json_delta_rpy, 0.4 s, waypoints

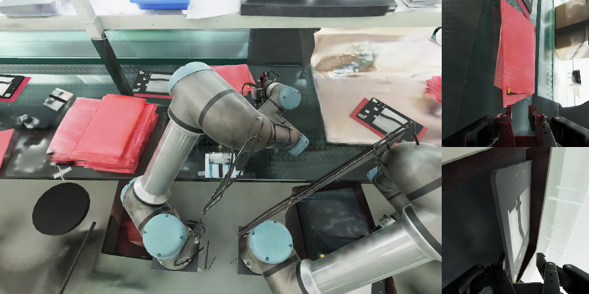R -13 -512 -86, -55 64 -53, -59 15 80, 53. L 704 -158 100, 77 25 -58, 57 11 81, 30. Camera -117 -23 930, 50 3 -87, 4 -100 -1

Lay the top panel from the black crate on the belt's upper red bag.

{"right": {"position": {"x": 0.5, "y": 0.1, "z": 5.4}, "rotation": {"roll": 0.6, "pitch": 4.5, "yaw": 0.0}, "grip": 0.61}, "left": {"position": {"x": 0.7, "y": 0.1, "z": -1.0}, "rotation": {"roll": 0.0, "pitch": 0.1, "yaw": 0.0}, "grip": 0.33}}
